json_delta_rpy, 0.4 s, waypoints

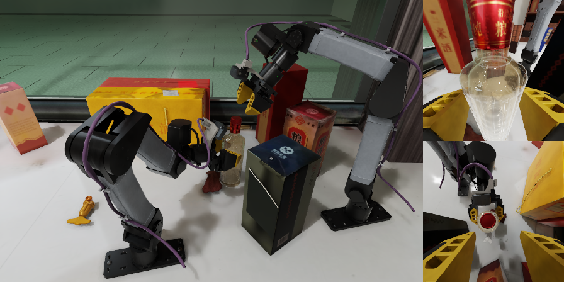R 222 -12 299, 0 64 -77, 100 2 2, 64. L 196 26 162, 12 -98 -14, -99 -13 7, 68. Camera -433 238 619, 82 -19 -54, -22 -97 0

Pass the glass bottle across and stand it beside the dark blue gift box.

{"right": {"rotation": {"roll": 0.0, "pitch": 0.0, "yaw": 0.1}}, "left": {"position": {"x": 2.3, "y": -3.3, "z": 40.6}, "rotation": {"roll": -4.7, "pitch": -7.4, "yaw": -0.1}, "grip": 0.61}}
